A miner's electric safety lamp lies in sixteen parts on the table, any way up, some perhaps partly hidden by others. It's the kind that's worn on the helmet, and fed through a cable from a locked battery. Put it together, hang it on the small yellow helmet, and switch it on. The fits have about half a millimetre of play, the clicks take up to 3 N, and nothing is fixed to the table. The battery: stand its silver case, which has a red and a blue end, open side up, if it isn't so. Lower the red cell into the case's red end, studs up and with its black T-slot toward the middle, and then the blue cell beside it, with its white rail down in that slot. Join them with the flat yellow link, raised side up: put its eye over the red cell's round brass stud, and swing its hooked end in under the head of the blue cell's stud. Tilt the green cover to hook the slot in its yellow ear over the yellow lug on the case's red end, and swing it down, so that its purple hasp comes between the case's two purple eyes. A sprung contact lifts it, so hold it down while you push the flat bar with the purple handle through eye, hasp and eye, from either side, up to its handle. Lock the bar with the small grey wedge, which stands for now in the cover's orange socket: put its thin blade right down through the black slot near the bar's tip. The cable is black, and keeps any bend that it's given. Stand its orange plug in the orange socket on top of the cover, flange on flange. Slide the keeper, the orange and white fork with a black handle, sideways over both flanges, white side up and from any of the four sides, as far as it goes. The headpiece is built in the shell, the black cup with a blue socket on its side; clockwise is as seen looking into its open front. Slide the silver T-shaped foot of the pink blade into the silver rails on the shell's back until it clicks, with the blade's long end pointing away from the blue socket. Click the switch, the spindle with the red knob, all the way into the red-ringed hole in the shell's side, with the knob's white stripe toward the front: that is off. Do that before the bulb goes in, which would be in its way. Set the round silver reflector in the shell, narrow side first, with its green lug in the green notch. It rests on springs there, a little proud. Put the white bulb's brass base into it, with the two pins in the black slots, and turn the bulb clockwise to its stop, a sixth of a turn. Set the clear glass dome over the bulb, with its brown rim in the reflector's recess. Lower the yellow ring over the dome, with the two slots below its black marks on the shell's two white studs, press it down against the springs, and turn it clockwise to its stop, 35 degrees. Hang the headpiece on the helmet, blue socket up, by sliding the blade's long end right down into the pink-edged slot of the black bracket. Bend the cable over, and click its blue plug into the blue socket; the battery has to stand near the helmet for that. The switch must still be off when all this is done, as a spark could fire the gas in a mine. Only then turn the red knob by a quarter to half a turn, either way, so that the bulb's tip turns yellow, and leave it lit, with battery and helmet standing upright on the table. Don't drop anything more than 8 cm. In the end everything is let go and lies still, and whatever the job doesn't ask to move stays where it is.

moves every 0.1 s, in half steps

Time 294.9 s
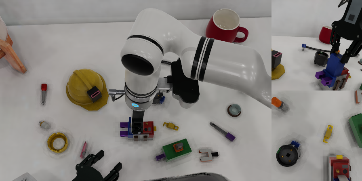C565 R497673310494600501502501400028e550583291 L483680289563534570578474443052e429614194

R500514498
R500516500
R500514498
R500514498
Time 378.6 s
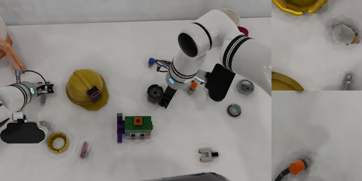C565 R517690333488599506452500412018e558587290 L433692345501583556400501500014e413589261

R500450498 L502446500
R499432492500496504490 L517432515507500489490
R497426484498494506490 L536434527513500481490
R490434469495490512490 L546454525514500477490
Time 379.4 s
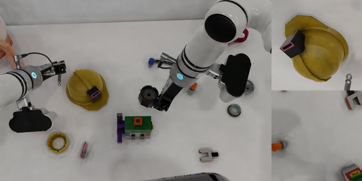C565 R511668320473596498465488407018e577579292 L448673352522571567404527502014e407587258

R480462447493488519490 L549472508508504477490
R476456442496488524490 L555462508510504471490
R467448434496486530490 L567454507511506465490
R467454438498486530490 L566454497508508467490
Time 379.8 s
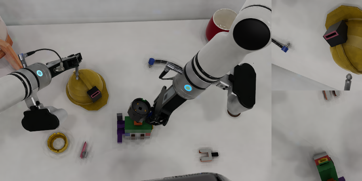C565 R504659307456590492477480405018e586580289 L461666353539560570412547508014e406586257

R470462446500488528490 L560454494506508469490
R479472459500492522490 L544460497504506478490
R479470465504496522490 L543462491504508478490
R478466468508496525490 L551458484504510474490
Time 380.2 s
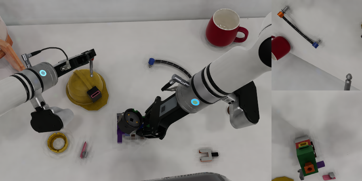C565 R499652299442581490487479403018e594584283 L472658351553549569423563514014e406583259

R482470471506496522490 L543462487502508478490
R484474477508498521490 L541460483501510480490
R480470477510498525490e533532453 L548458472500512476490
R486474479508498521490 L542460475502512478490e498504494
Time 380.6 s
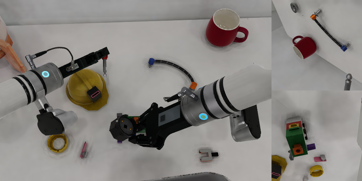C565 R495646294430571493493484402018e601588276 L481650346565539565436575519014e406581260

R489476485510500521490 L540464469499512480490e495506490
R489474489514502523490 L539466461496514478490
R491478491511504519490 L537466463499514480490
R495480492513504519490 L533468461497514482490
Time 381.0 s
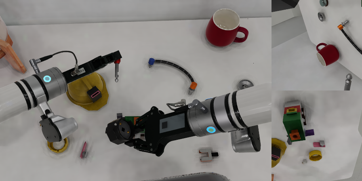C565 R493642292421561500494492401018e606593266 L489643339576529558450584522014e405582259

R498482496518504521490 L535462455494516478490
R500486496513506517490 L533464457497516480490e495510488
R504492500515508515490 L529468454495516482490e493512484
R506498504519508515490 L526474444493516482490
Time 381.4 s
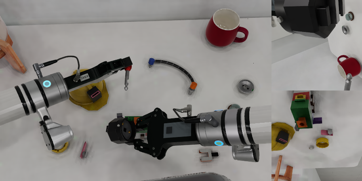C565 R494640292414551510491505401018e609598254 L495636330585520548466591523014e404582257

R510502503517508513490 L524474448493516484490
R508510503515508513490 L519478454493512486490
R508516501511508511490 L513482461495510490490e493512482
R508518503507508510490 L509488465497508492490e493516481
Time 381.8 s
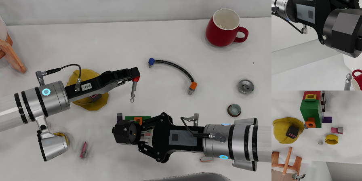C565 R496642293411542519486516402018e610602243 L499631321591514540476595521014e403583256

R506512504507508508490 L508496471498506494490
R502508502502506506490 L507496483498504496490
L503500484
L499502482
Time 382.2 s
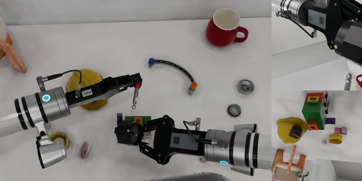C565 R496644293411539523483518403018e609604238 L500630317592512538479595521014e402584254

L497504482
L497504484e493512481
L497504484e492514479
L497504484
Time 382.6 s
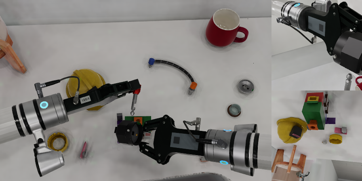C565 R496643293411539523483518403018e609604238 L499631314592512538479595521014e401586251

L499502488
L500500496
hold
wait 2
R494492498503496508490 L494492496499500490490
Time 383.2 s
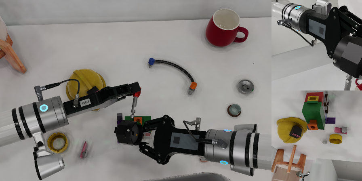C565 R496643293410538522484519403018e608604237 L499631313592511538480596521014e401586250

R488484497507492518490 L490482495501500482490
R486486497504494522490 L490482495501500480490
R484486497502494522490 L490478495500500478490
R484484497504492522490 L490478495500500478490
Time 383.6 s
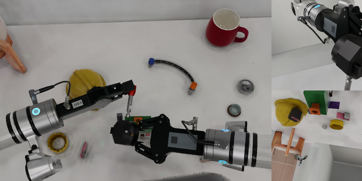C565 R493639293405524519487523404018e602609234 L497627312592497538494597522014e403591248

R484482497506492522490 L489480493501500480490
R482482495504492522490 L489480493503502480490
R482480495504492524490 L488478495502502478490
R480480496506492524490 L490478495502502478490
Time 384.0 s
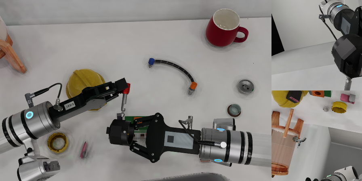C565 R490636292401507514488526404018e595614234 L494622311591483537508597524014e407596248

R480480496506492522490 L489478493502502478490
R488486497503494512490 L496488496501502488490
R494494498
hold
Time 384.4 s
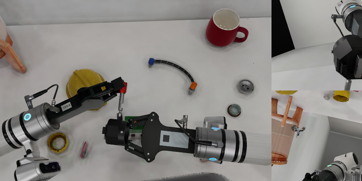C565 R488634292401500511489527404018e591616236 L493620311590476536515596524015e410600248

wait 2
L500498498
L500500494500500498490
L500500496
L498502498
hold
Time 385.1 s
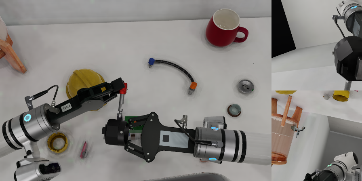C565 R488633291401500511489527404018e591616236 L493620310590475536516596524015e410600248

hold
L500502496
L500504494
L498504494
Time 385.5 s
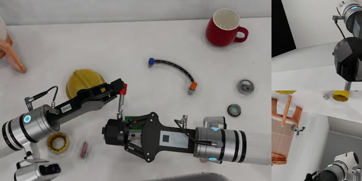C565 R488633291401500511489527404018e591616236 L493620310590475536517596524015e410600248

L497504492
L499504492
L499504492
L499504492
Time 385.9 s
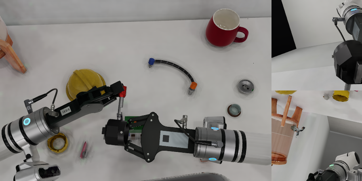C565 R488634291401500511489527404018e591616236 L493620308590475536517596524015e410600247

L499504492
L500502494
L500502496
hold
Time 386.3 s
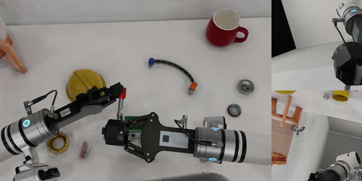C565 R488633291401500511490527404018e591616236 L493621308590475536516596524015e409600246

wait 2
L499502492
L499504486
L499504484
L499504486
